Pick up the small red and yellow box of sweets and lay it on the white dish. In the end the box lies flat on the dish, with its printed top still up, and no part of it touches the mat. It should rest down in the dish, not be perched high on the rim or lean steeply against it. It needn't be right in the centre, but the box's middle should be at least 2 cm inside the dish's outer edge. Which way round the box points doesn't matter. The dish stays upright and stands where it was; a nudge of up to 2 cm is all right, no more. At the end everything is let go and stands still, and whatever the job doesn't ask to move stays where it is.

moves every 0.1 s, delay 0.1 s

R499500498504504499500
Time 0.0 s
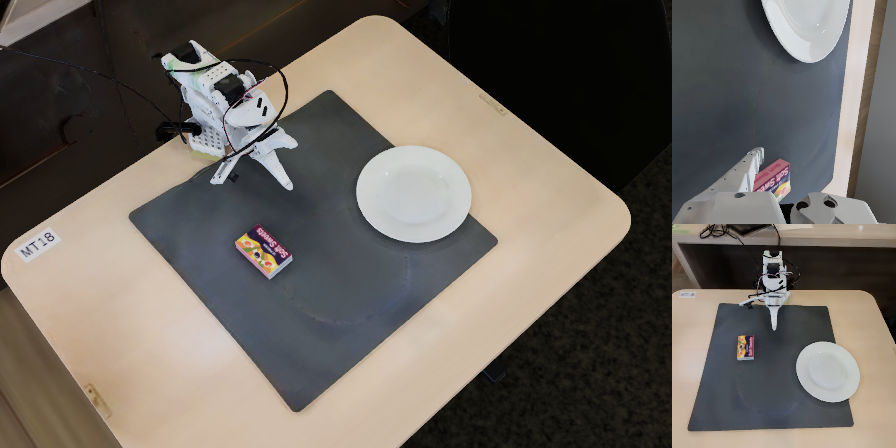C561 R484722393551565444456576549114

R497500495508509498500
R496498493510513497491
R496497491512515496491
R495498490512516496487
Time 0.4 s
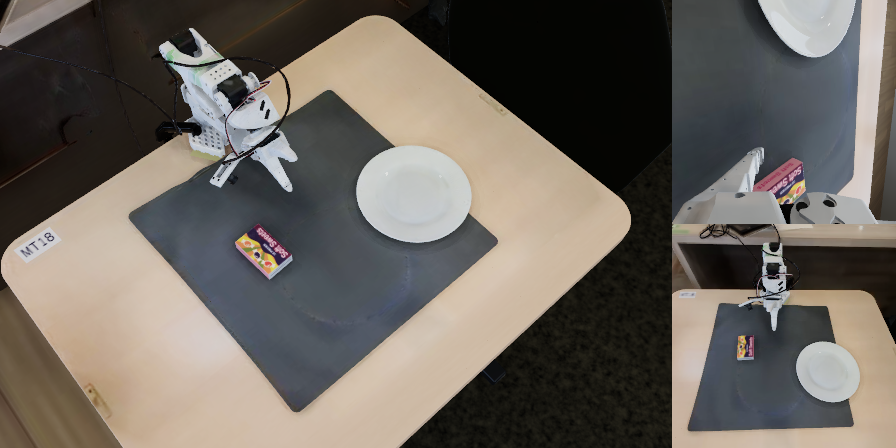C561 R484723392545572448462569562109

R495498491512516496492
R495498490511517496490
R495498490511517497494
R496498490511517497490
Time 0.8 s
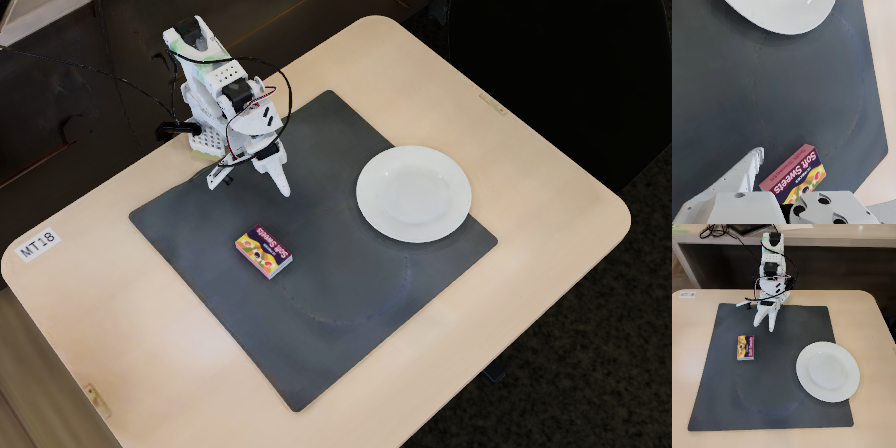C561 R482723389538579452477559578097

R496498491511517497493
R495499491511517497490
R494500491511518498493
R494500491511518498490
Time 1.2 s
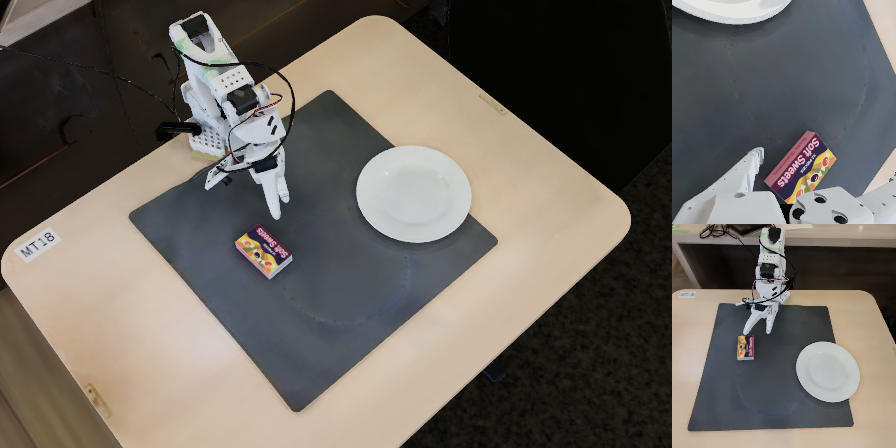C561 R481723386531585457497546589086

R495500491510518498493
R495500491510518498491
R495500492510518498494
R495500492510518499490
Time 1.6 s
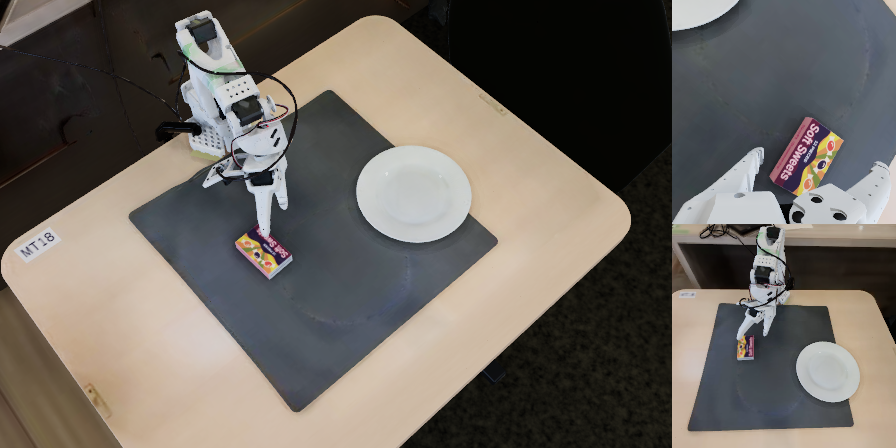C561 R479724382522591465522530593074

R495501491510518499493
R495501491509518499491
R495501492509519499495
R495501493509518500500
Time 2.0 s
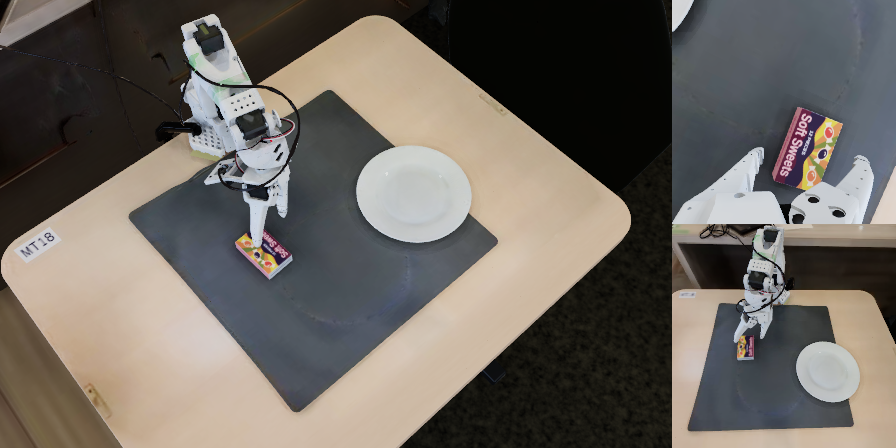C561 R478725379515595474543517588063

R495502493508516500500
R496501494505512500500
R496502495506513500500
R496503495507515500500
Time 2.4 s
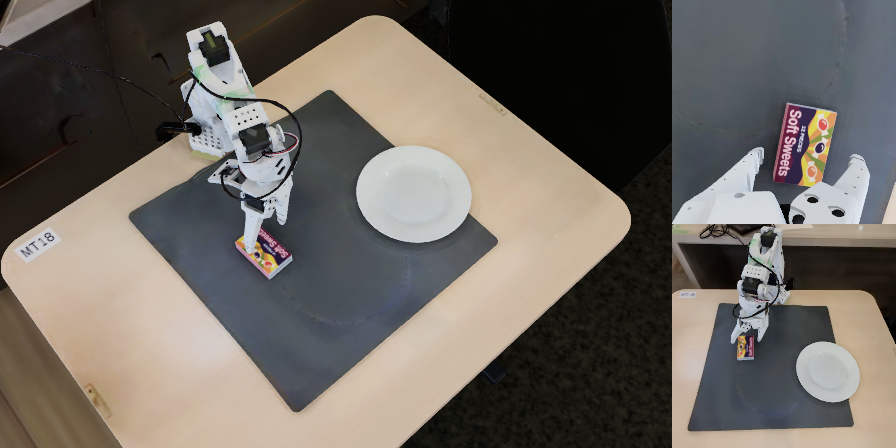C561 R477727377510598482559509580062

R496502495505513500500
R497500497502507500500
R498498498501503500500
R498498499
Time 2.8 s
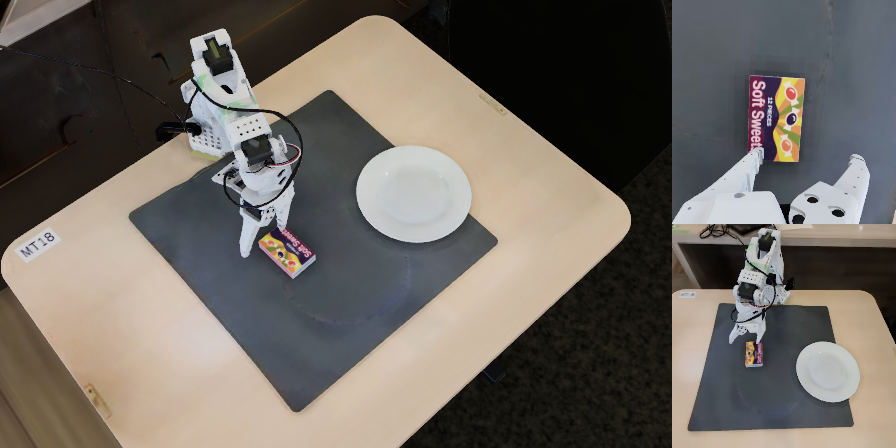C561 R476728376508599486567505574062

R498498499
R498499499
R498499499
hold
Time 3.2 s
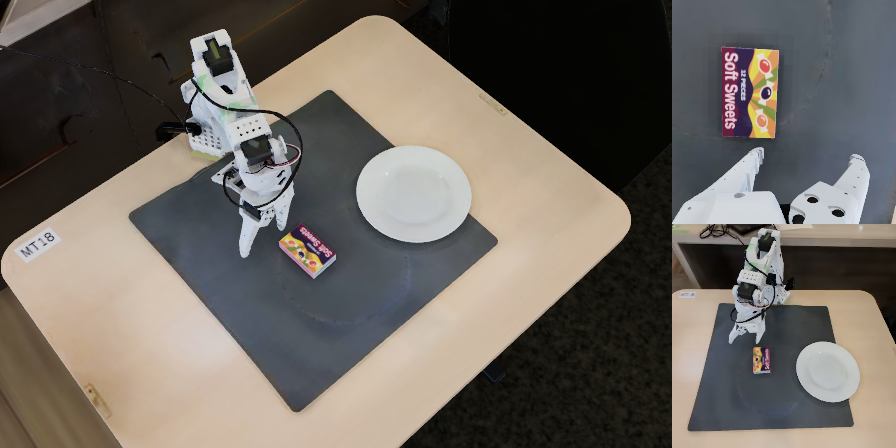C561 R476728376507599486568505573062

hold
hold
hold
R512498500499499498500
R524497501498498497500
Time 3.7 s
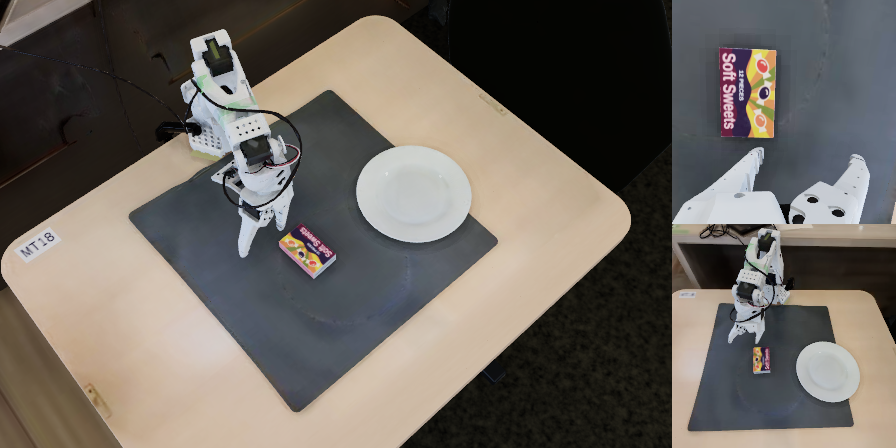C561 R476727375508599486570505572062

R533500502497497496500
R536504502497497495500
R527503501497497496500
R516507500498500497500
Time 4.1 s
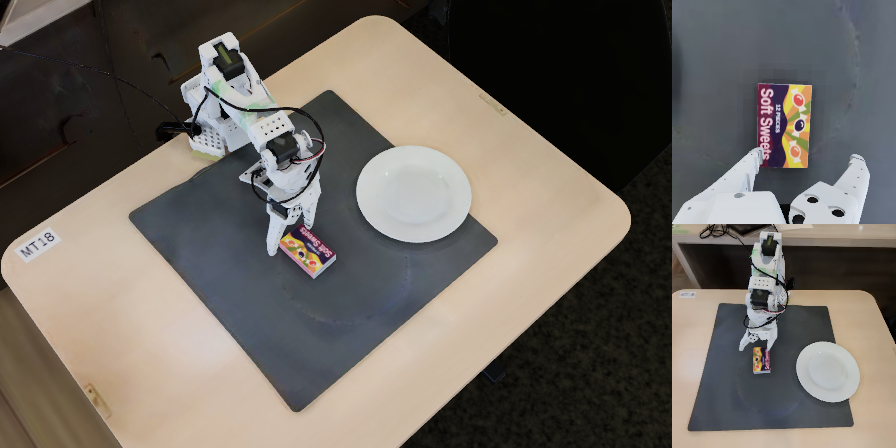C561 R487728376512598485569503573062

R510513500498502497500
R506519501
R502522502
R501518502
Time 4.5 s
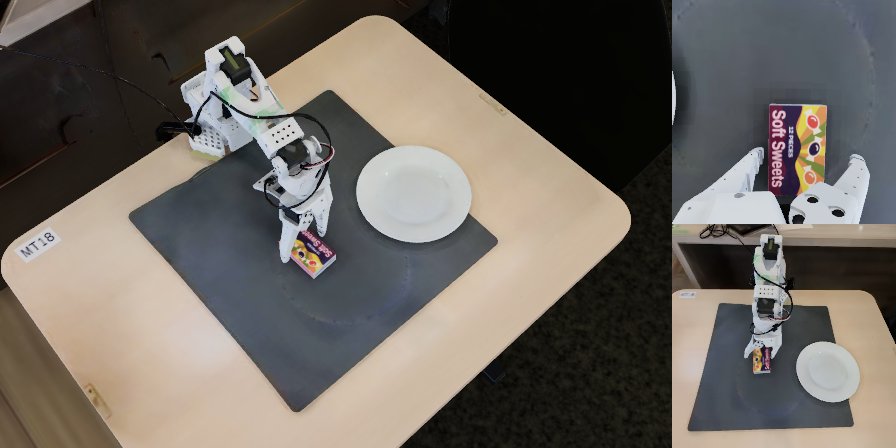C561 R490733375515597481570503571062

R502512502
R502506502500499500460
R501503502500499500460
R501502502500499500460
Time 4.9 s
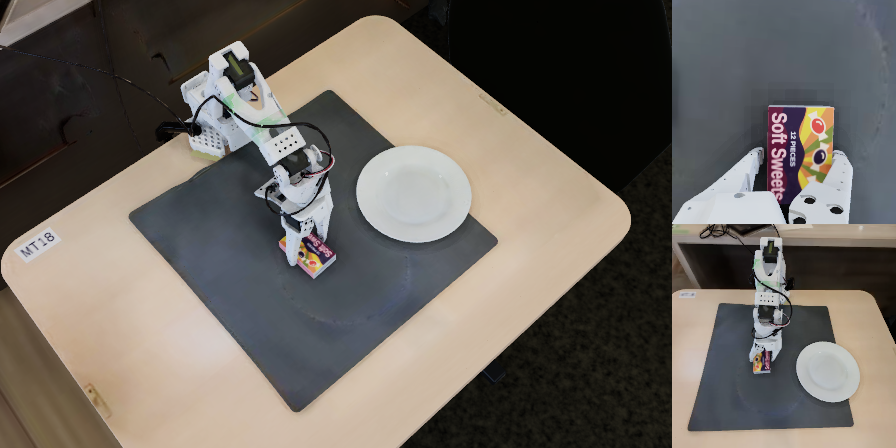C561 R490736375515597481570503571050

R501502502501499500460
R501502502501499500460
R501502502500499500460
R501494502
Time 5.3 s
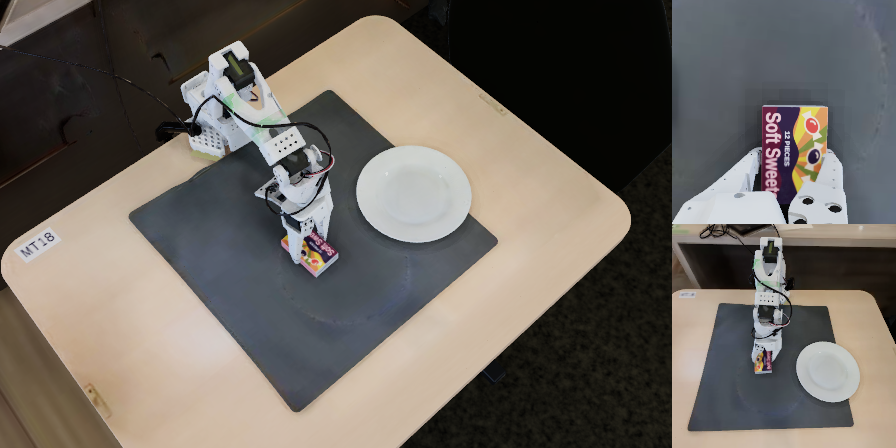C561 R490736375516597481570503571042

R501486502
R502475502
R503464499499499499490
R505473496497499498490
R503488496497500498490
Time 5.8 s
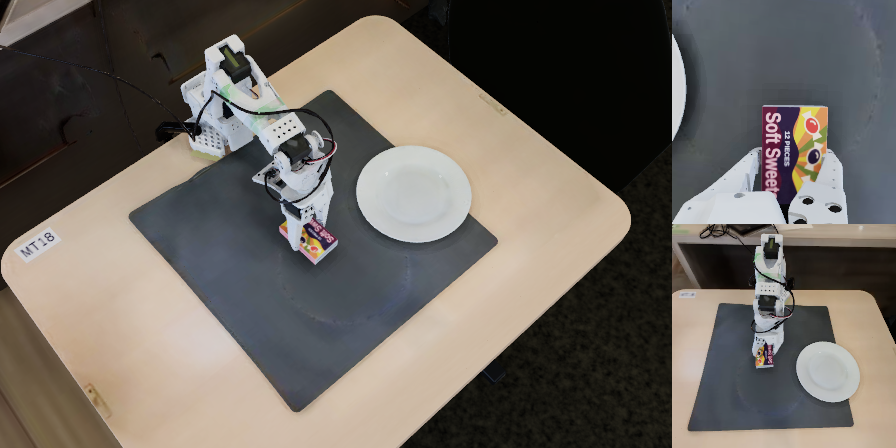C561 R490729377513598484569502572042

R501495498
R501495498
R501496498
R501496498
R501496498
R501497499
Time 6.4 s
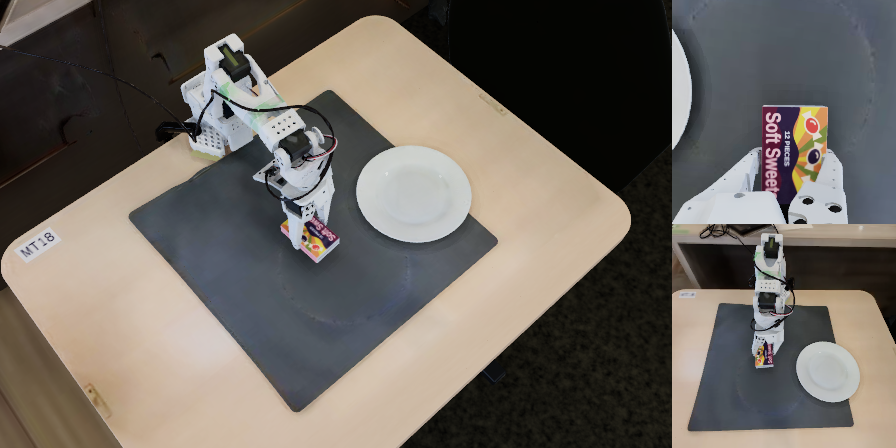C561 R491728377514598483569502572042

hold
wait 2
R510497506500494500490
R520495513500489500490
R528494518499485500490
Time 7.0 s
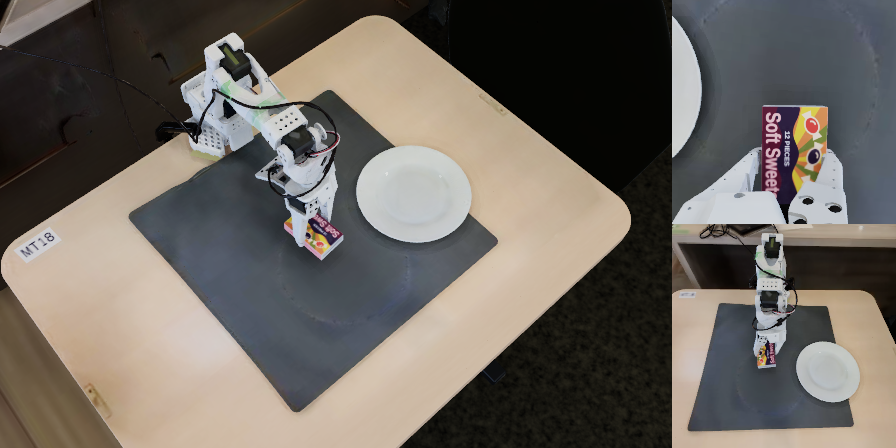C561 R492727377515597483568502574042

R529496519500485500490
R522498514500488500490
R522499514500489501490
R527500517500487501490
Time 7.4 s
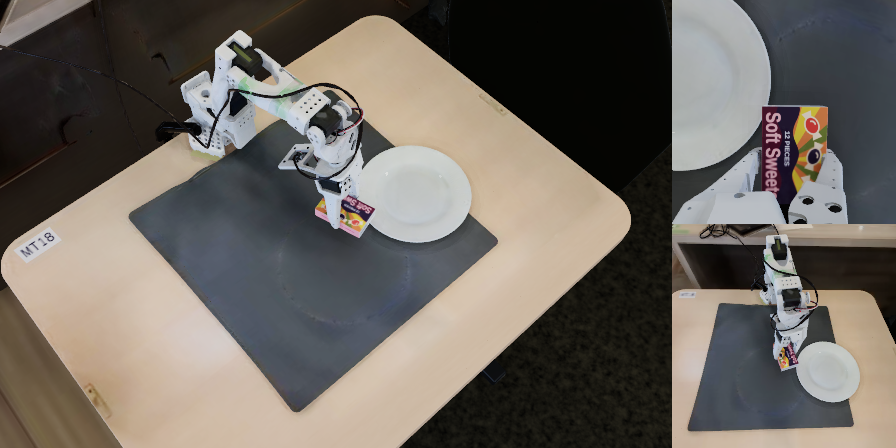C561 R503724384519597485551503586042

R526499517500488500490
R524502516500489500490
R528504518500488500490
R529505520500488501490
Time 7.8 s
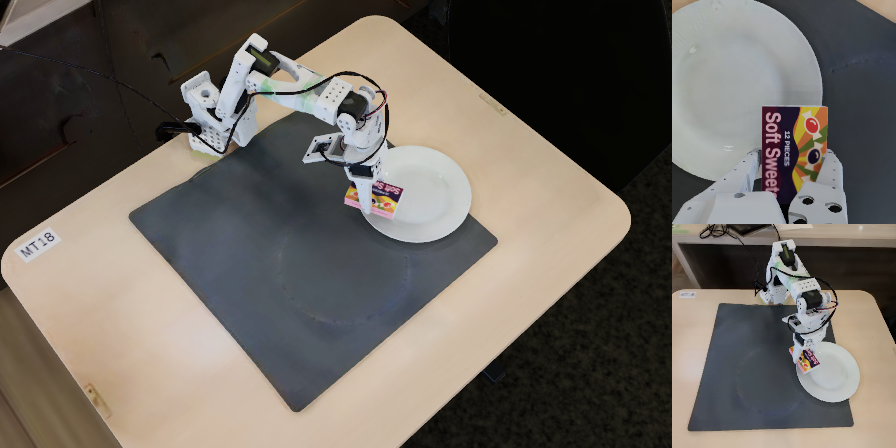C561 R515724392522597489534503594042

R524510516500491501490
R520513512500493500490
R516514510500494500490
R512511508500496500490
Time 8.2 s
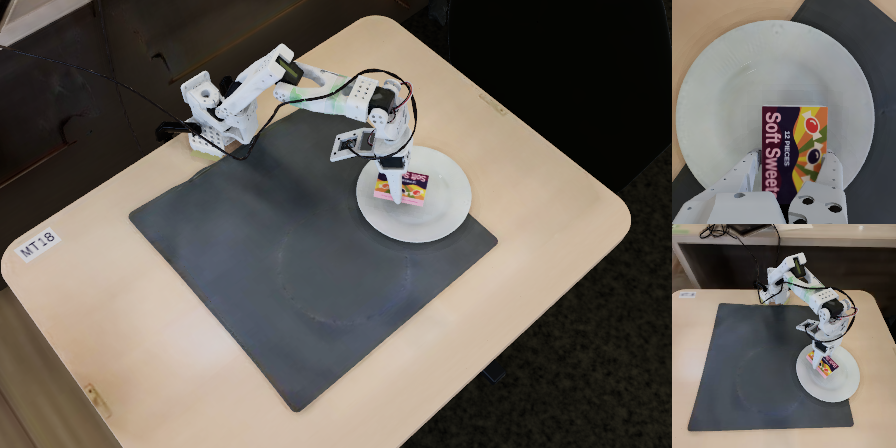C561 R524727397522597492522503597042

R510509507500497500490
R507506505
R504507503500499501490
R501508501
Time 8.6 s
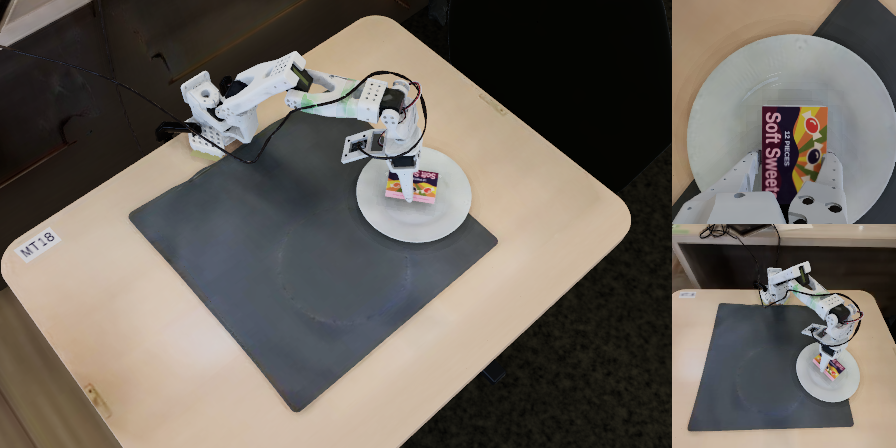C561 R528731400523597493517503598042

R500509501
R501509501
R502509502500499500490
R501509502
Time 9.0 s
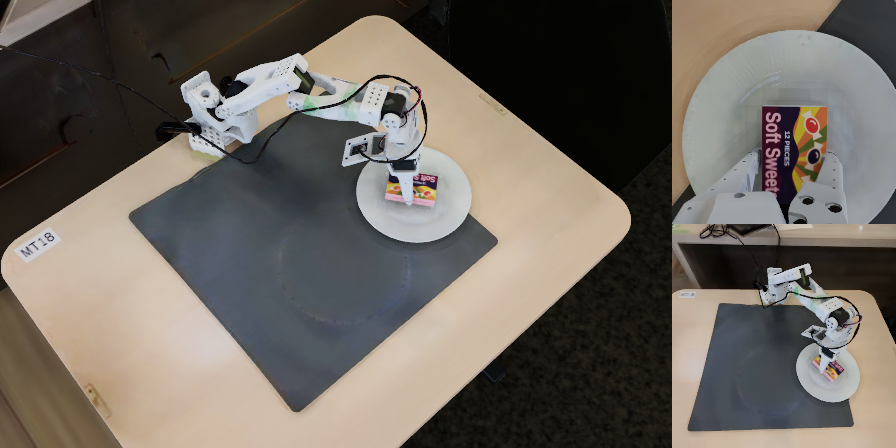C561 R528733400522597493517503599042

R500506501
R500504500
R500503500
R500503500
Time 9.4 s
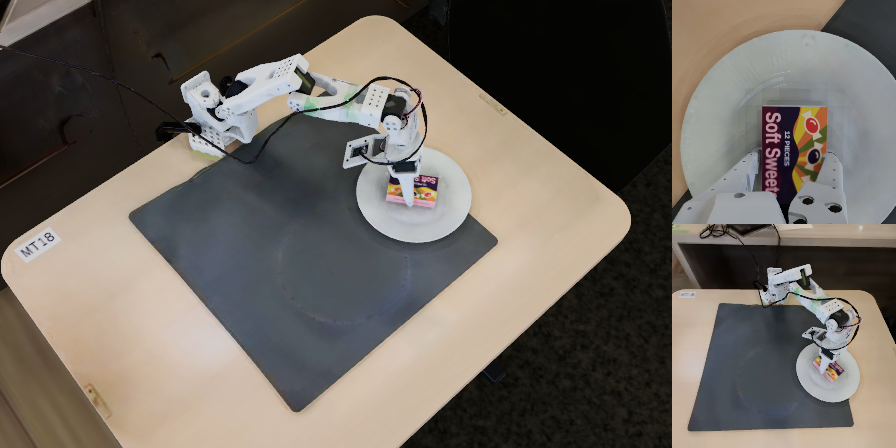C561 R529734401522597493516503599042

R500503500
R500503500
hold
hold
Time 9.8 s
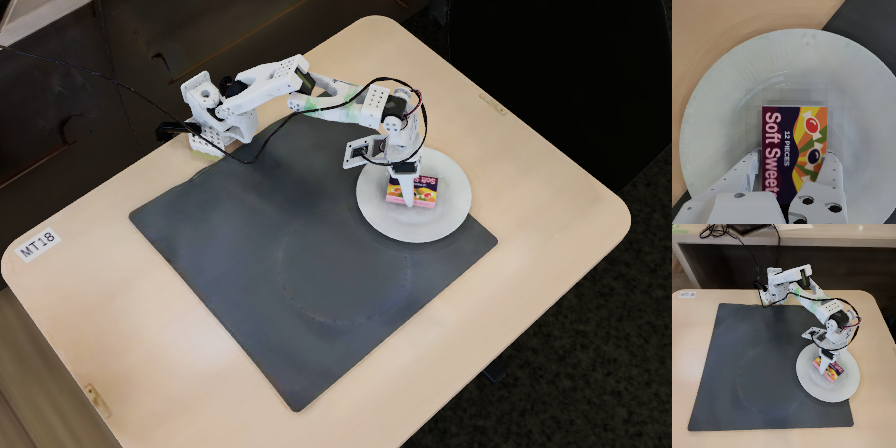C561 R529735401522597493516503599042

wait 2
R500501500500500500516
R500500500500500500516
R500500501500500500514
hold
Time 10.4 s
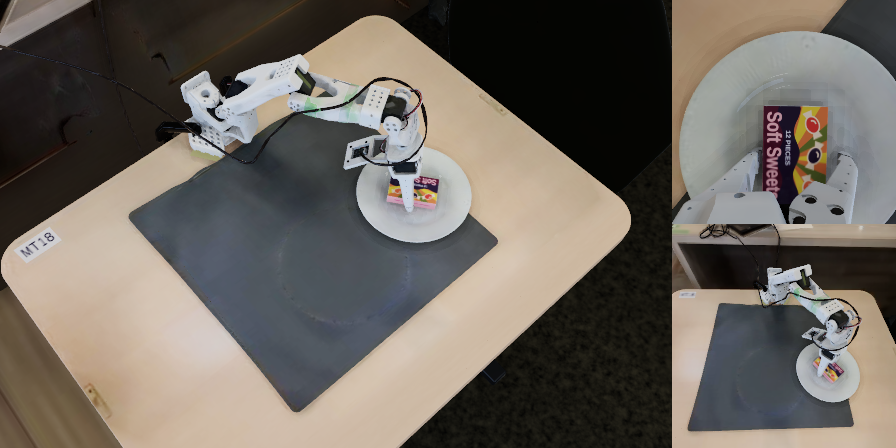C561 R529735401523597493516503599055

hold
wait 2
R500493502
R500487502
R497474503499499499500
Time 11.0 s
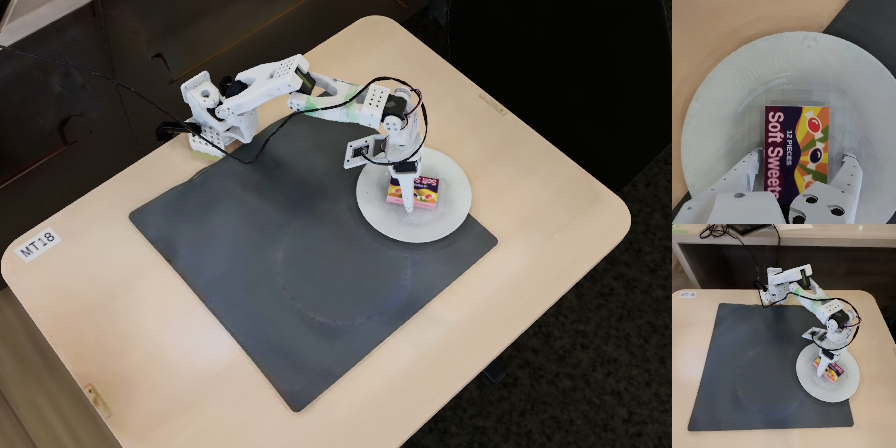C561 R529734401523597493516503599057

R496463503499499496500
R489463504499500497500
R484467505
R488482504
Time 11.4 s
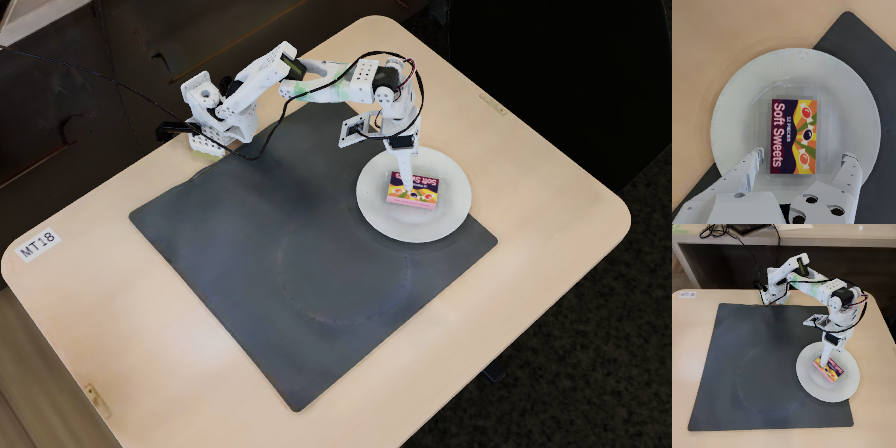C561 R527720402528596492516504599057

R496496502
R498501501
R498501501
R498501500
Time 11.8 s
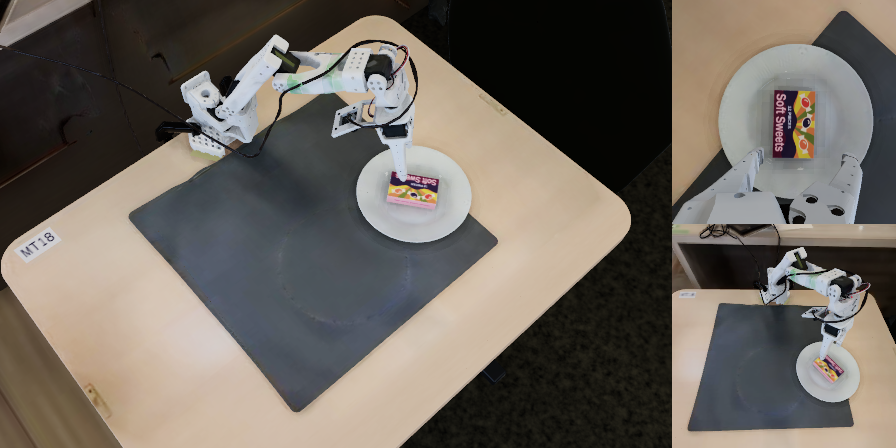C561 R525716403529595492515504599057

R498501500
hold
hold
hold
hold
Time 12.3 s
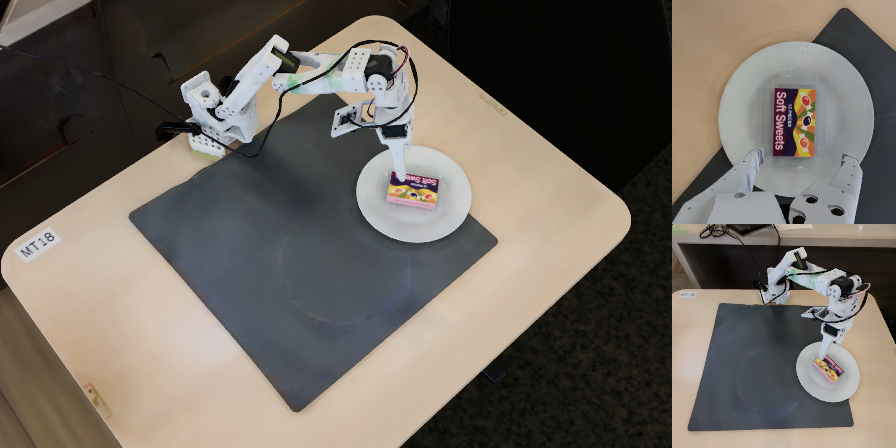C561 R525717403528596492515504599057

hold
hold
hold
hold
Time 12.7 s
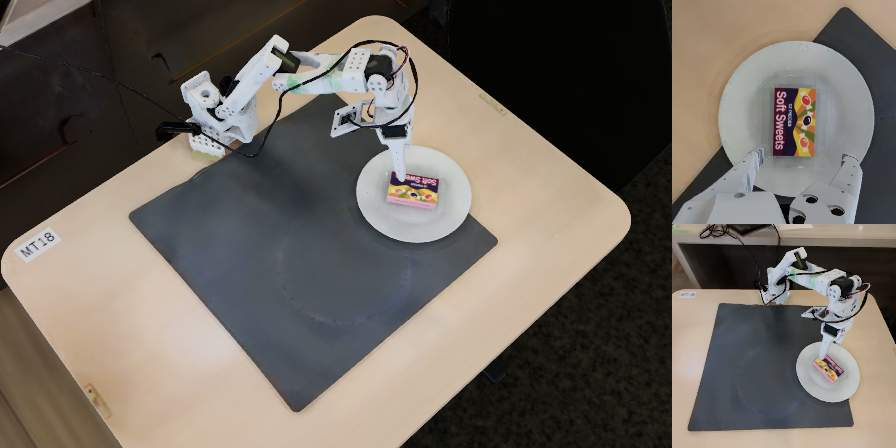C561 R525717403527596492515504599057

hold
hold
hold
hold
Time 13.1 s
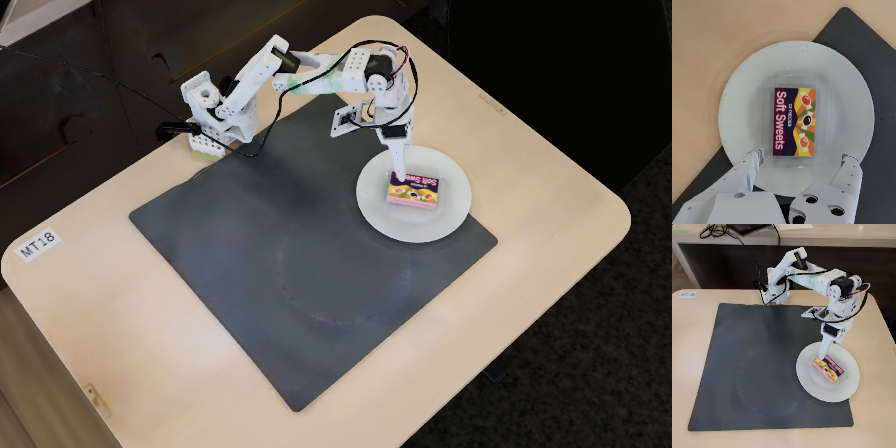C561 R525717403527596492515504599057

hold
hold
hold
hold
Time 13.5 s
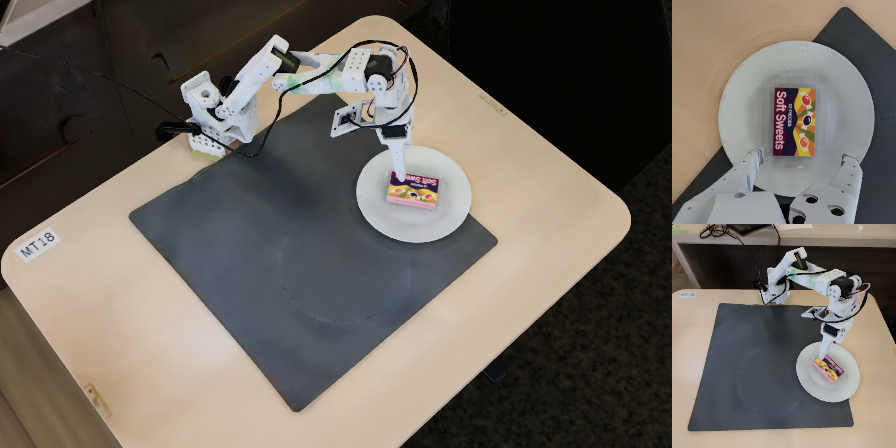C561 R525717403527596492515504599057

done
